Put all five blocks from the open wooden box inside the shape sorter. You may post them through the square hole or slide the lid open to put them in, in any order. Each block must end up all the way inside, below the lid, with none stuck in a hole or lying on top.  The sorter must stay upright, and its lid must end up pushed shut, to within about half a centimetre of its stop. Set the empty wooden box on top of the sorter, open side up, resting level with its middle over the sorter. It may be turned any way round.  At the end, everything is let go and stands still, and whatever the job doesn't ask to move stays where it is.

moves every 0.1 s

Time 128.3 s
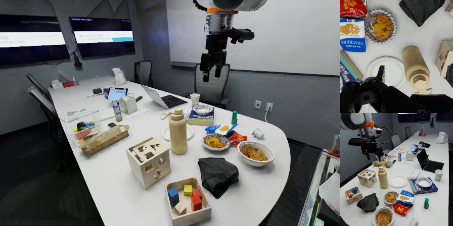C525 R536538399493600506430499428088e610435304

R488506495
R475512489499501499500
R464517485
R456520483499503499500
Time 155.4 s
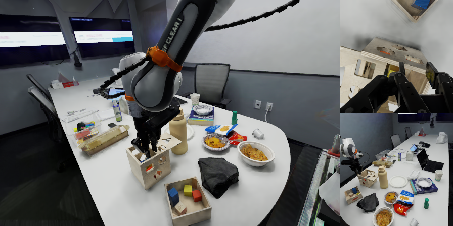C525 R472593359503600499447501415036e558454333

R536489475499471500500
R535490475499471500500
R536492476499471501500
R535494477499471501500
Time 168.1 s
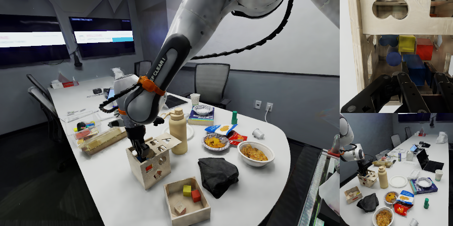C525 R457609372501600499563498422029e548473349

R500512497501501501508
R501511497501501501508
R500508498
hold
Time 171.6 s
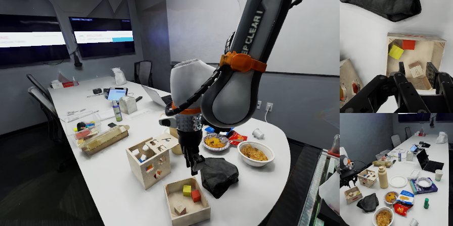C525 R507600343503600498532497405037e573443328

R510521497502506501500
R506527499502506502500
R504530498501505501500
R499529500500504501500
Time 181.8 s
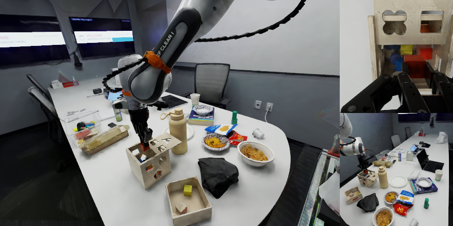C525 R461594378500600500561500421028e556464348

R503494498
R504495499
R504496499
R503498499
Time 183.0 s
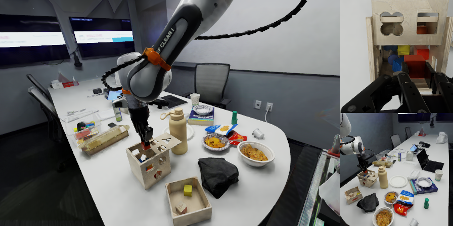C525 R462593377501600500562499421028e557462347

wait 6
R498510501
R498519502
R497531502
R496541501
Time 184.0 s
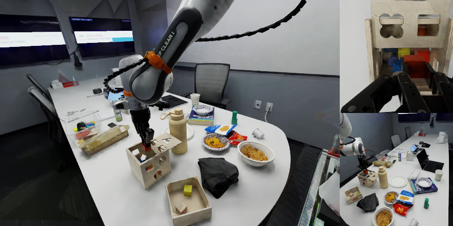C525 R463596377501600500562499421028e556464348

R495548501
R494550502
R492544503
R491536505
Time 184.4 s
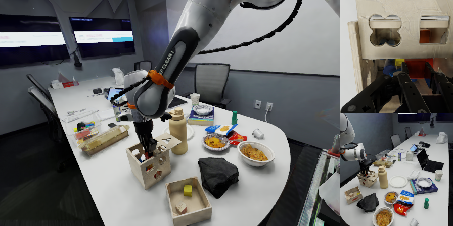C525 R464607376501600498562498421028e553469350

R489528506
R489523506
R490517506
R491513505
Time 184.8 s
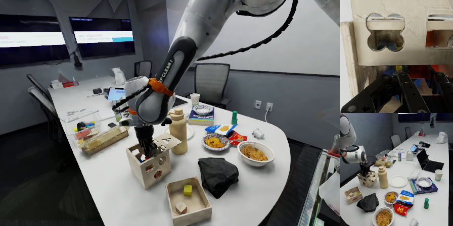C525 R464613376500600498562498422028e550472351

R491509505
R492508505
R492507505
R492508505
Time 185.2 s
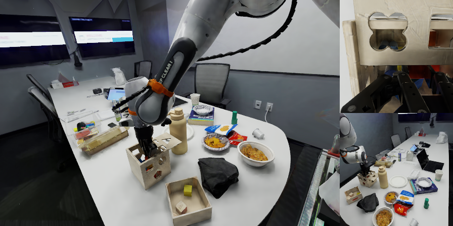C525 R463613377500600499563499422028e550473351

R493508504502501500514
R495506502501501500508
R497504501500501500508
hold
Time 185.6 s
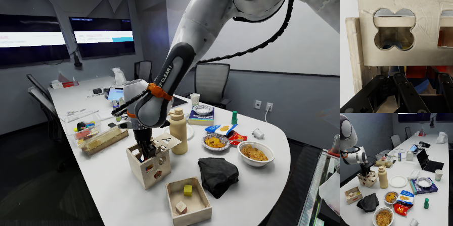C525 R461615378500600500562500422037e549475352

hold
R501498499
R502498499
R502498499
R502498499
R502498499
R502498499
R502498499
R508497496499500498500
R513495493499500497500
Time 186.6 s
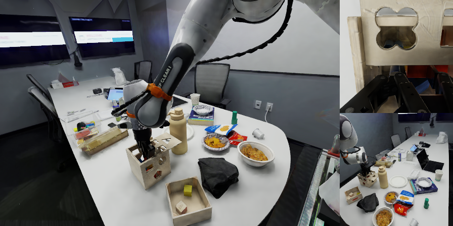C525 R461615378500600500562500421036e549476352

R515484493498500497500
R515471493499500497500
R513453495
R512439496
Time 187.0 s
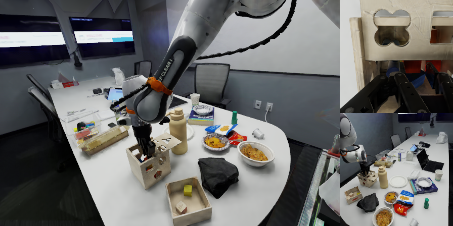C525 R462609377501600500562499422036e551471351

R521438483499500498509
R531442469498499498509
R541459458498498498506
R546474453498498498500
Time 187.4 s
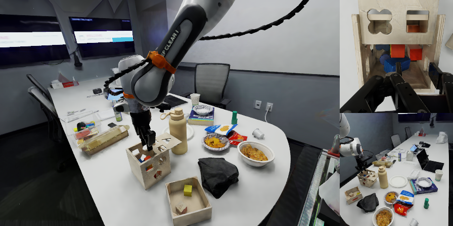C525 R466594371502600500563499422045e558460345

R548484453
R537491466
R534493468
R533494467
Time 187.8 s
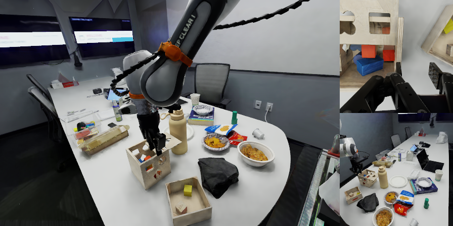C525 R475592361505600500564497424045e563454340

R535494463499501502500
R528494470
R529495469
R529497468500501502500
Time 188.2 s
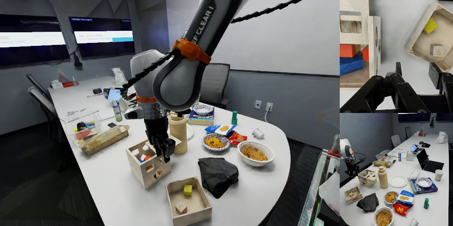C525 R483592351505600499565497424045e567449335

R532500463
R526499471
R524506471500501503500
R522512471500501503500
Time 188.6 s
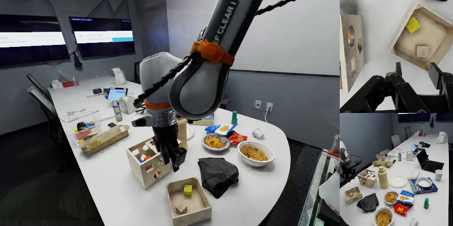C525 R490594343505600499566497425045e569446331

R523519467500501503500
R518514476
R512522483
R506528490502500503500
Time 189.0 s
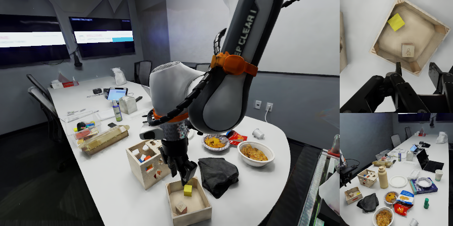C525 R496600334503600499566497425045e568447330

R503534491501500503500
R502536490
R499533492
R496528496
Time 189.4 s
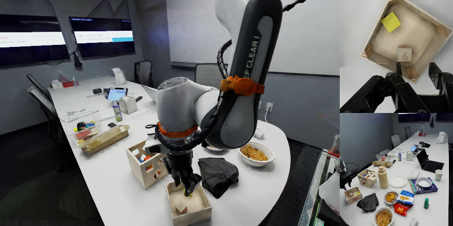C525 R498609331502600500566498425045e562450331

R493523500
R490519502
R490517503
R491516503500500502500
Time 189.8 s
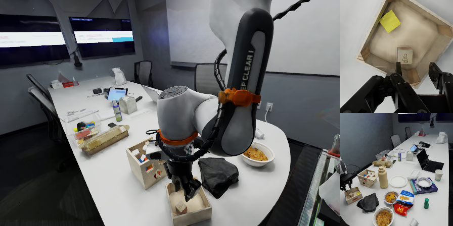C525 R498613331502600500566498425045e559453333

R491515502
R492515502
R492513502
R493510502
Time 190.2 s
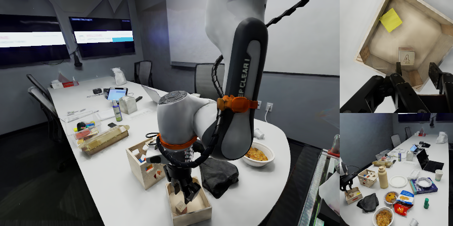C525 R497616331502600499566498425045e556455333

R493507502
R494505503
R494504503
R495504503
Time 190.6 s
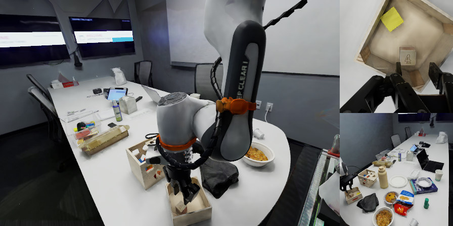C525 R496617331501600499566499425045e555456333

R496504502
R497503501
R498502500
hold
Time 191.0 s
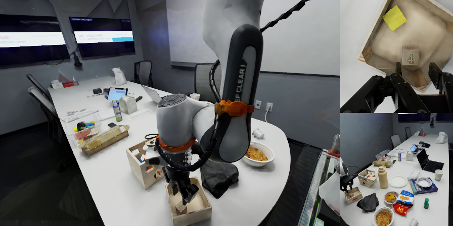C525 R495618331501600499566499425045e554457334

hold
hold
hold
R501508500
R502518500
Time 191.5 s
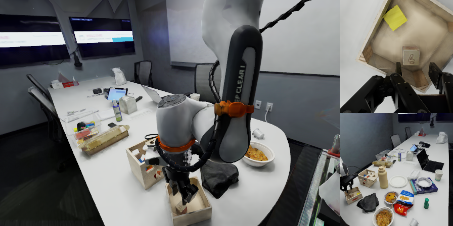C525 R495619331500600500566500425045e553458334

R502526500
R501531499
R499528499
R498523499
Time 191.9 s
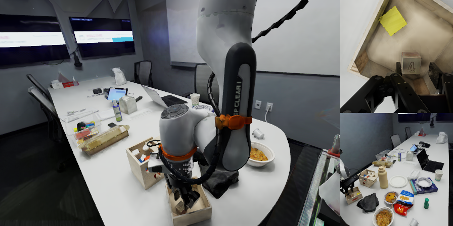C525 R496626331501600500566499425045e548462334

R497517500
R497512500
R497508501
R498506500
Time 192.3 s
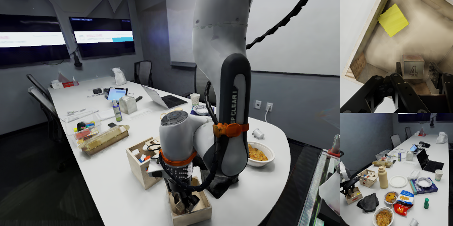C525 R496630331501600499566499425045e545466334

R498503500
R499502500
hold
hold
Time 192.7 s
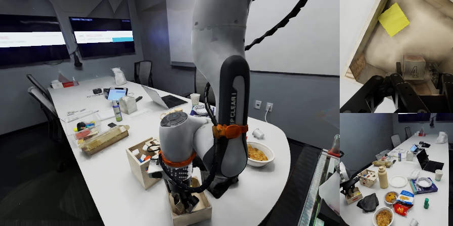C525 R496630331501600500566499425045e545466334

R500500500500501500460
R500500500500501500460
R500500500500500500460
R500500500500500500469
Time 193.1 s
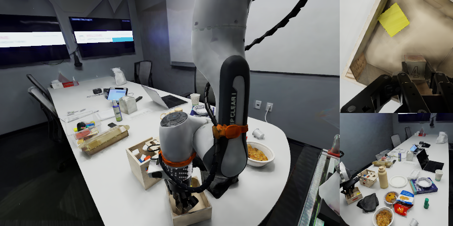C525 R496630331501600500566499425029e545466334

R500500500500500500472
R500500500500500500472
R500500500500500500472
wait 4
R506499499500500499490
R512497497500500497490
R514485497
R515473497500500497490
R515454497500500497490
R513437499500500497490
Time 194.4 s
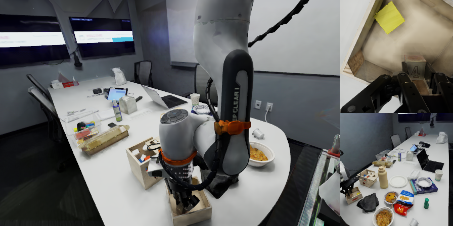C525 R496628330501600499566499425029e546464334

R512427503501507497490
R514425505501512497490
R515430507501518497490
R516436507501521496490
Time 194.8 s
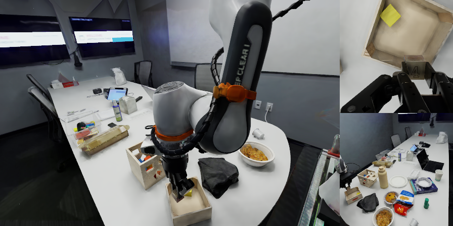C525 R494608331500600498554499416029e561451331

R513444509501523496490
R510449511501525496490
R506456513501527497490
R503461514501528497490
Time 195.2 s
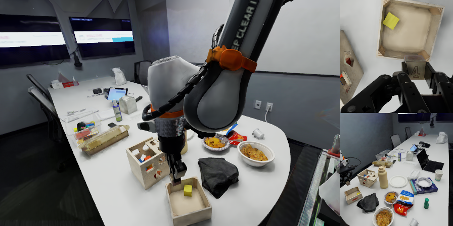C525 R492595335500600499531499405029e569444325

R498467516500528497490
R494471517500528497490
R490476520499528497490
R487480523499528497490
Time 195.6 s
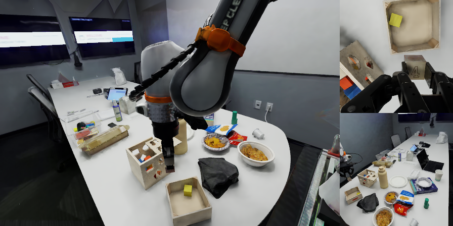C525 R488588341500600501504501400029e572443324

R484485525498528497490
R481490525498528497490
R478496525497528497490
R475500525497529497490
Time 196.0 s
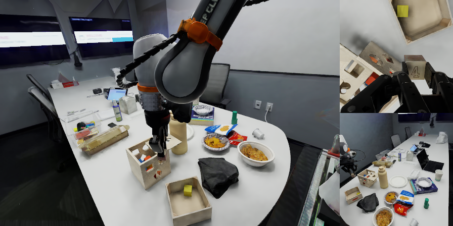C525 R482584350499600502476501403029e571444326

R474503525497528496490
R473505525497528496490
R473507524497528497490
R474508523498527497490
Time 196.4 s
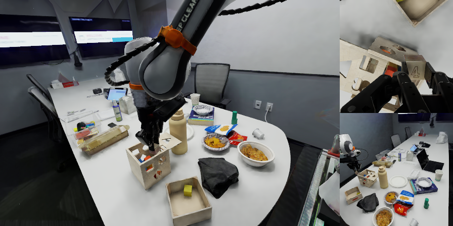C525 R475584358499600501453501412029e566448330

R482507515498519497490
R485509512498517497490
R487509510498516497490
R489509509498516497490
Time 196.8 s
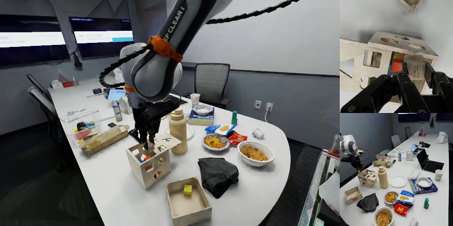C525 R468587365499600501435500424029e560452333

R492507506498512497490
R495507503498510497490
R497507500498508497490
R499508499498507497490
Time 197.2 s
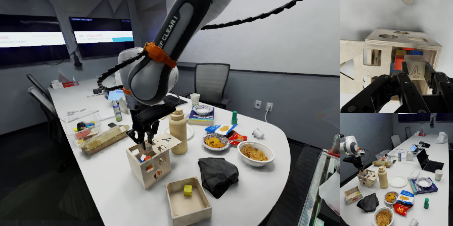C525 R466590367499600501428500431029e557455335

R499508499498507498490
R499508499498507498490
R499508499498506499490
R498507498498505499490
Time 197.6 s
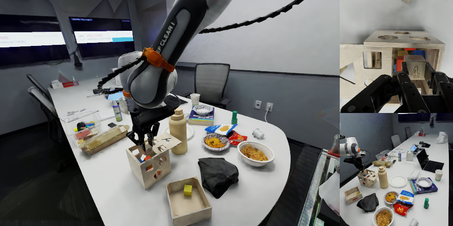C525 R466593368500600501423500436029e556457336

R498504497498503499490
R498502497
R499500496
R500499496
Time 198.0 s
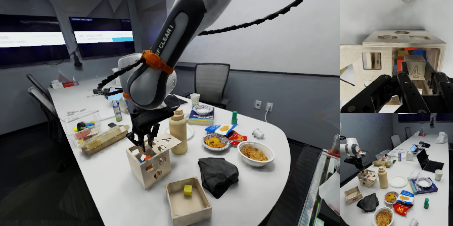C525 R465593369500600501422500437029e555457336

R500499496
R500499496
R501499496
R501500497
R502500498
